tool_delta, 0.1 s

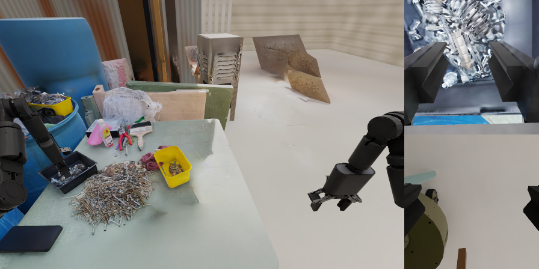R 432 561 346, 3 100 2, 100 -3 0, 78. L -598 572 529, -14 98 13, 73 20 -65, 37. Base. Camera 626, 0 58 82, 100 0 0

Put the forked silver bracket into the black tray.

R500500500 L500500500500500500501 B500500500
